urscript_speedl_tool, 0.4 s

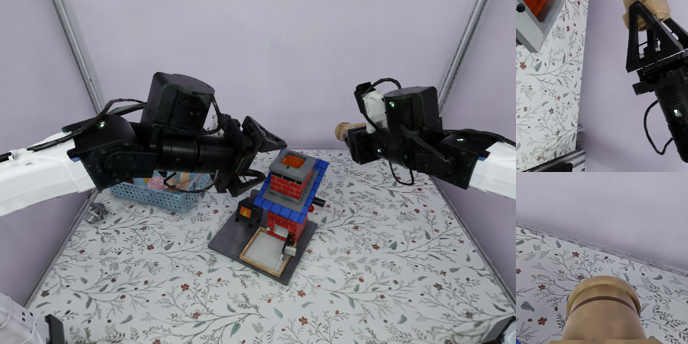R 215 364 559, -20 40 89, 95 -14 28, 48. L 16 315 408, 80 43 42, 44 -90 7, 74. Camera 678, 0 64 77, 100 1 0

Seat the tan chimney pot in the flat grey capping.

speedl(in_tool([0.044, -0.106, -0.037, 0.19, 0.34, 0.24]), a=5) # right
rq_move(161) # right
speedl(in_tool([0.000, 0.000, 0.000, 0.00, 0.00, 0.00]), a=5) # left
rq_move(54) # left
